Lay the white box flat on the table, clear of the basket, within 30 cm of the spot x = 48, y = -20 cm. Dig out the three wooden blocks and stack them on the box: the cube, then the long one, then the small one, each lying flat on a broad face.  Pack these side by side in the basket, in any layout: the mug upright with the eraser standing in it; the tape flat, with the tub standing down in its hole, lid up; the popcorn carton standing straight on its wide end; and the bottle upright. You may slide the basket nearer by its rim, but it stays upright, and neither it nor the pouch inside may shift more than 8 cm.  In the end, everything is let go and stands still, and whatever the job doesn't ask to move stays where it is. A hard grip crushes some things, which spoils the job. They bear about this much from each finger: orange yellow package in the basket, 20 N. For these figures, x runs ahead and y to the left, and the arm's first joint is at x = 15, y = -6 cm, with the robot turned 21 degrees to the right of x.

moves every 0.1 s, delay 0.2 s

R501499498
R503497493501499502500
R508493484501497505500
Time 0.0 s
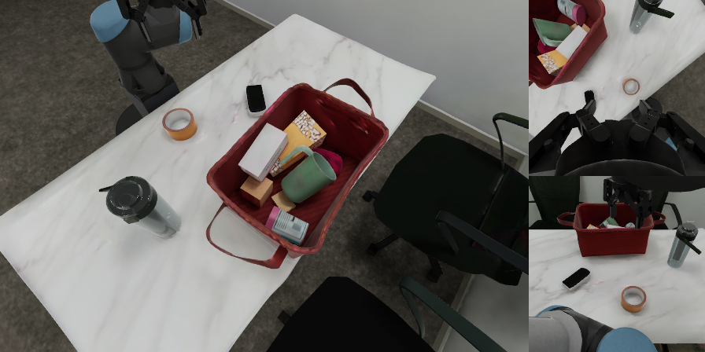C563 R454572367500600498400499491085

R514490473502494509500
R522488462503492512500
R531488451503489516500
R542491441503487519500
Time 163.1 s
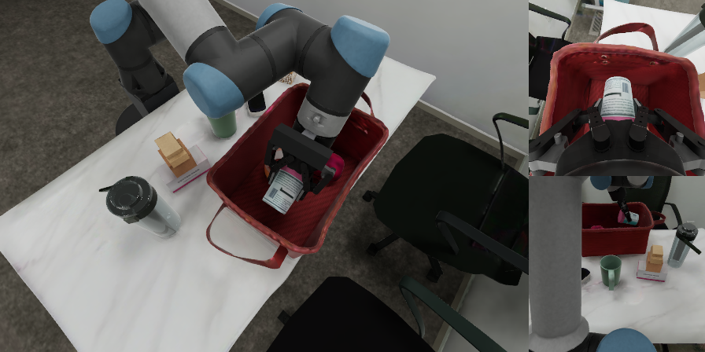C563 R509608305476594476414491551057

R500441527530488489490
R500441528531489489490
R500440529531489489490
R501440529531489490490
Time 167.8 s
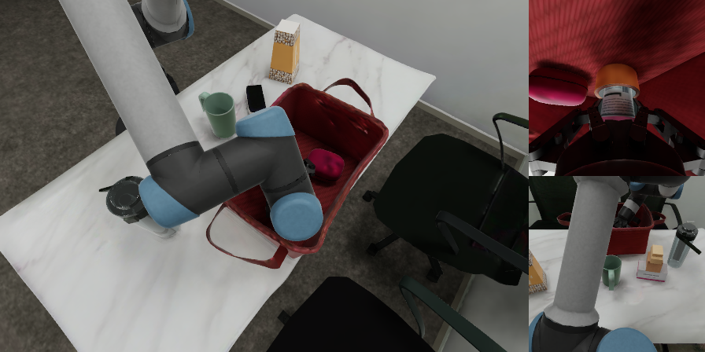C563 R509632333499567574400500499057

R500502501
R500501501
hold
hold
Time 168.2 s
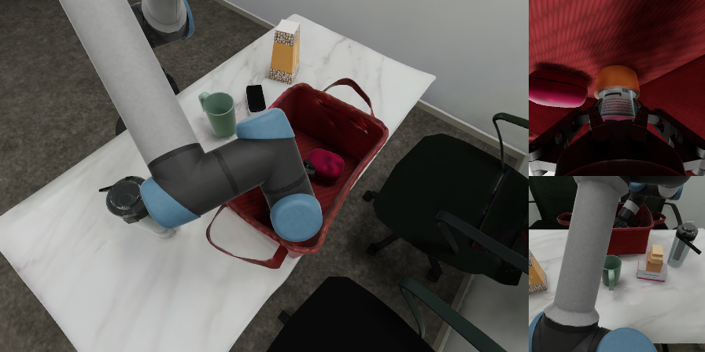C563 R509632333499567574400500499057

hold
hold
R501499500500499500527
R500499500500499500527
R500499500500500500527
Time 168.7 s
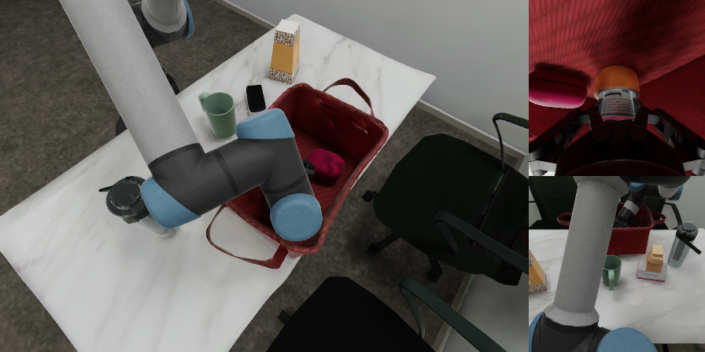C563 R509633333499567574400500499057

R500499499500500499527
R501499499500500499524
R501499499500500499509
hold
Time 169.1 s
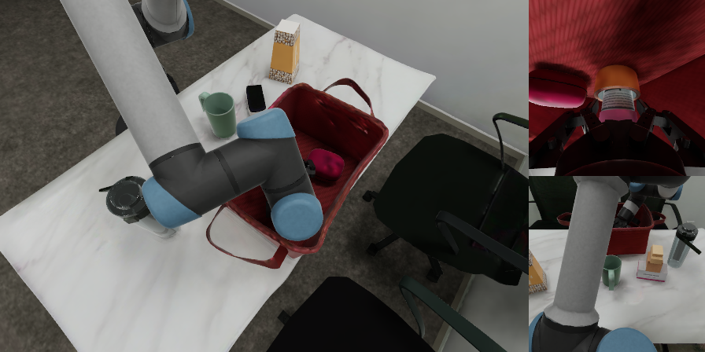C563 R509632333499567574400500499084

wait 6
R499479500
R499458500
R499438500
R500423500
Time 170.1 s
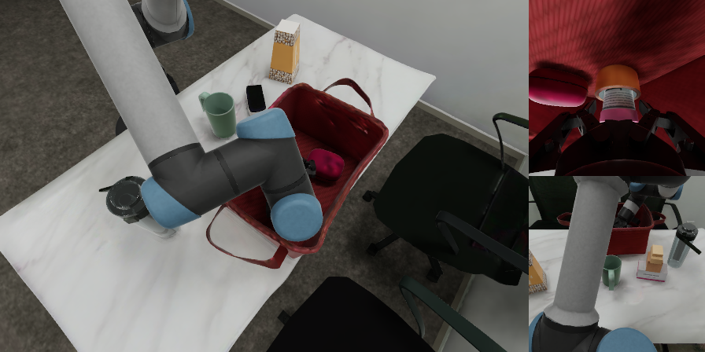C563 R509629333499567574400500499084

R493426504493496498500
R486432508486492496500
R477441513480488493500
R470447518475485492500
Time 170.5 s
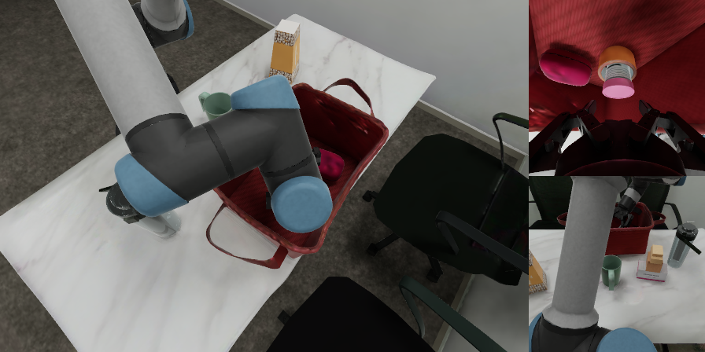C563 R508612333499570571400502496084

R474462516480487493500
R481474512486491496500
R489485508492494498500
R494493505496497499500
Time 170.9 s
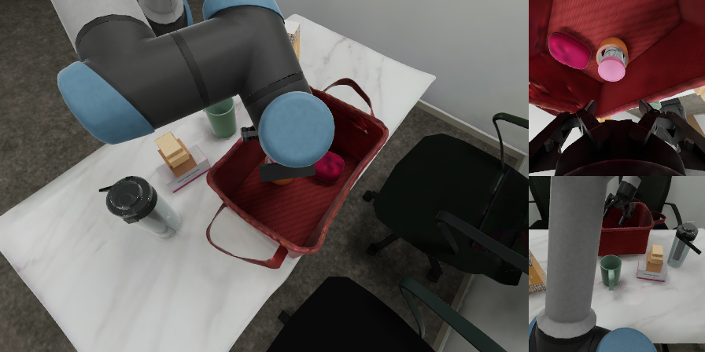C563 R502602337496581558401506486084

R497496504
R499498503
R499499502
hold
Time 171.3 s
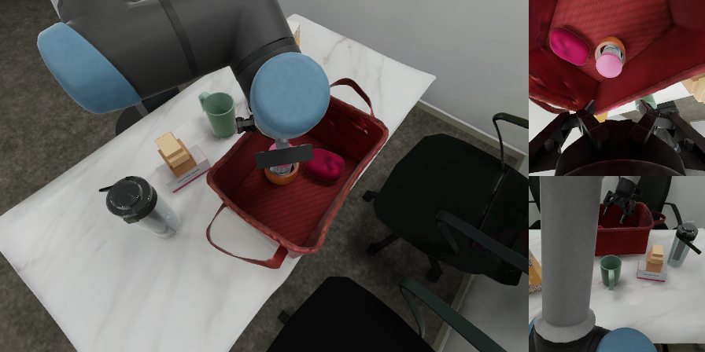C563 R501600337496583556401506484084

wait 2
R498501501499500500500
R492500503497498498500
R482499507494496496500
R470499512489494494500
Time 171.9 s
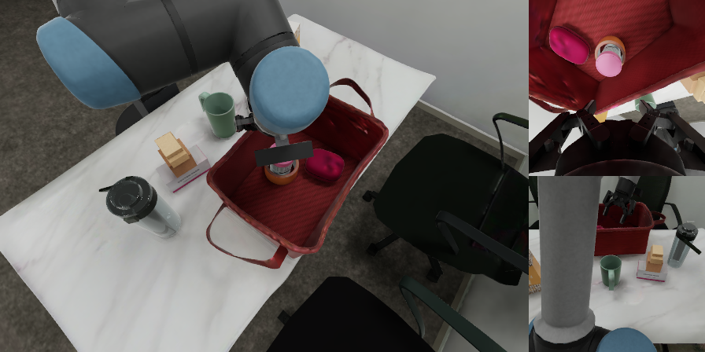C563 R501600338496583555402506483084

R458500518485491491500
R447502524481489490500
R438506530478487489500
R432511535476486490500
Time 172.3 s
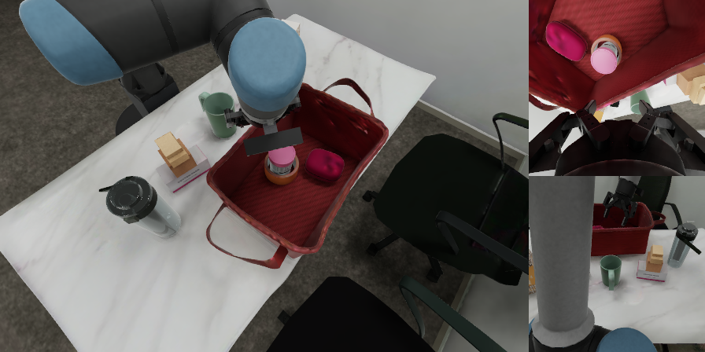C563 R493600342497588547403509477084

R429517539474485491500
R429522542474485492500
R432527543474486493500
R437529542476487495500
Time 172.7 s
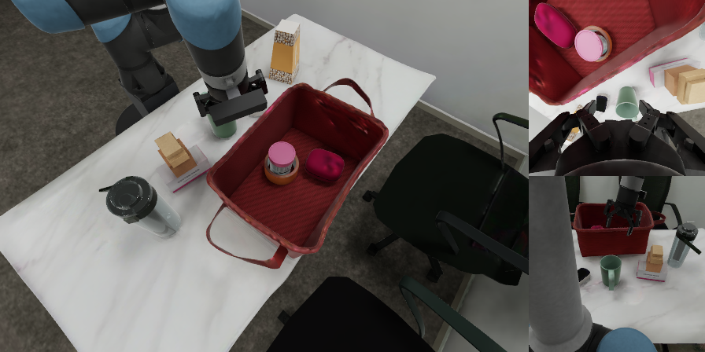C563 R477603350500596528408511463084

R445529538478488496500
R454527532482491498500
R466521524486493499500
R478515515491496499500
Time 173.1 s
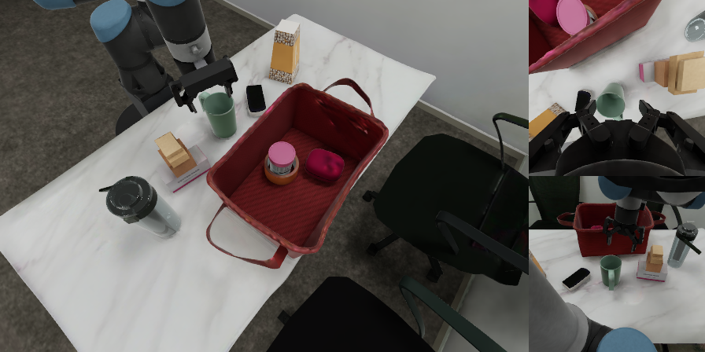C563 R463609361503600509413507451084

R487509508495498499500
R494505504
R497502501
hold
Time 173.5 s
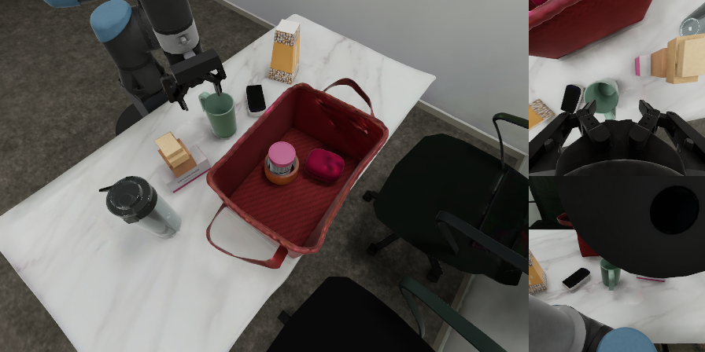C563 R458613364503600501415503448084

hold
hold
hold
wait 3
R500501500500500501460
